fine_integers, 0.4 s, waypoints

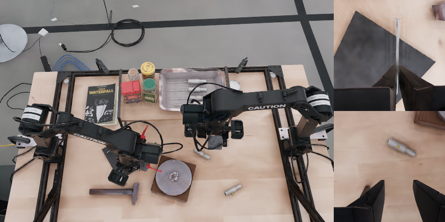R 12 -127 154, -4 -2 -100, 8 100 -2, 29. L -52 172 44, -3 11 -99, -91 41 7, 2. Camera -296 31 1046, 42 -1 -91, -3 -100 0
1200,-12749,15395,-1223,-30964,324,2919,-5152,17207,4374,-16824,26036,1636,164

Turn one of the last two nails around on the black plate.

-1541,-13219,7454,8942,-31904,-416,3598,-5321,17093,3330,-24325,17794,2499,0
